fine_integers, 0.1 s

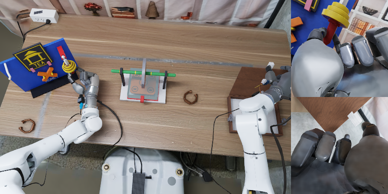R 597 -518 241, 77 -2 -64, 4 100 1, 37, tips -63 -141 232, -61 -190 232, -28 -136 138, -7 -141 132, 7 -153 121. L 614 357 118, 45 75 48, 86 -52 1, 15, tips -61 155 218, -62 181 219, -32 148 126, -15 158 120, 5 161 111. Camera 110 -17 1036, 39 2 -92, 5 -100 0
59702,-51790,24089,428,22690,-121,3680,-6291,-14065,23194,-6131,-19013,23187,-2821,-13630,13775,-680,-14080,13240,681,-15259,12065,61416,35715,11805,-11046,-6343,-18794,1462,-6065,15484,21781,-6176,18056,21869,-3178,14843,12573,-1537,15753,12014,479,16146,11098

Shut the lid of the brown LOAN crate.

59719,-51780,24112,430,22686,-122,3590,-6293,-14063,23195,-6132,-19016,23187,-2821,-13630,13774,-680,-14081,13239,681,-15259,12065,62474,36348,12005,-10996,-6420,-18796,0,-6072,15472,21787,-6174,18050,21866,-3178,14844,12572,-1538,15756,12010,479,16146,11098
